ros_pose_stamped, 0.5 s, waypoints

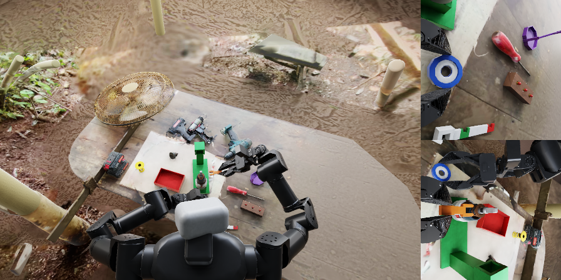R 457 -93 179, -5 76 -65, 100 7 0, 16. L 337 -42 10, 13 -75 -64, -98 -17 0, 54. Camera -123 -17 1357, 55 -2 -83, 0 -100 2
right_pose: {position: {x: 0.4572, y: -0.0933, z: 0.1792}, orientation: {x: -0.618, y: -0.664, z: -0.287, w: 0.308}}
right_gripper: {position: 0.0156}
left_pose: {position: {x: 0.3367, y: -0.0423, z: 0.0103}, orientation: {x: 0.694, y: -0.584, z: 0.325, w: 0.270}}
left_gripper: {position: 0.0536}

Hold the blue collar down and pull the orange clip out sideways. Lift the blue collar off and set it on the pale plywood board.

right_pose: {position: {x: 0.4574, y: -0.0935, z: 0.1790}, orientation: {x: -0.620, y: -0.662, z: -0.289, w: 0.307}}
right_gripper: {position: 0.0000}
left_pose: {position: {x: 0.3381, y: -0.0451, z: 0.0103}, orientation: {x: 0.694, y: -0.584, z: 0.323, w: 0.273}}
left_gripper: {position: 0.0131}
